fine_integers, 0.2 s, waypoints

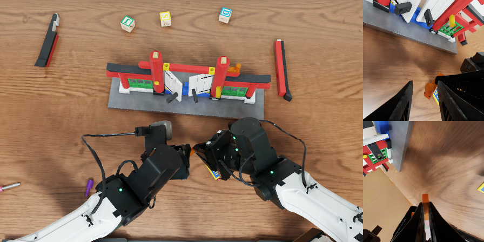R 243 -14 85, 34 69 -64, -60 -37 -71, 9. L 238 29 100, 63 -43 -65, -5 -86 51, 37. Camera 31 37 885, 33 -1 -94, 1 -100 1
24309,-1424,8508,-20687,9298,-378,855,23811,2946,10030,24565,1743,8847,3691

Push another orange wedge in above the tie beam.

24304,-1428,8510,-20697,9274,-391,0,23623,3007,9542,24700,1707,8779,3742
